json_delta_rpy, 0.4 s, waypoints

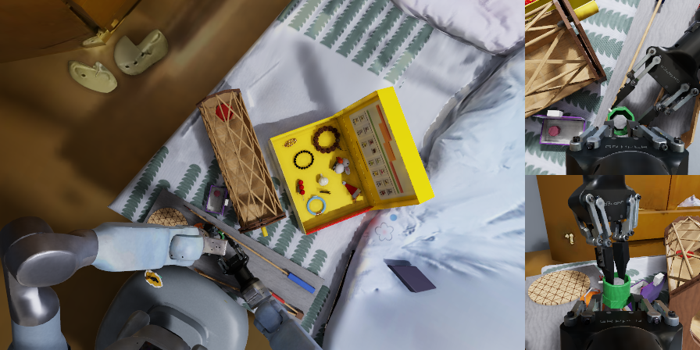R 386 17 100, 39 86 -34, 91 -41 0, 40. L 388 25 126, 5 -16 -99, -94 -34 0, 20. Camera 570 -40 1460, 5 3 -100, 49 -87 0

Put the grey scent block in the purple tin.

{"right": {"position": {"x": -1.0, "y": 0.5, "z": -0.6}, "rotation": {"roll": -0.6, "pitch": 0.1, "yaw": 0.1}, "grip": 0.00}, "left": {"position": {"x": 1.0, "y": -1.7, "z": 34.0}, "rotation": {"roll": 0.0, "pitch": -0.1, "yaw": -0.1}, "grip": 0.00}}
